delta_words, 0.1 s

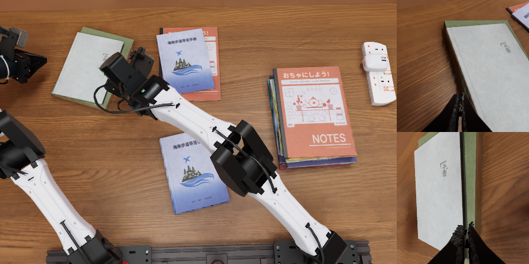R -219 821 426, -47 71 53, 74 64 -20, 0. L -433 811 486, 56 62 55, 81 -25 -53, 0. Camera 897, 0 95 32, 100 0 0

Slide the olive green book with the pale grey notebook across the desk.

R right 2 down 3 away 2 tipaway 1 cw 1 L right 5 down 12 tipnear 1 cw 1 tipright 2
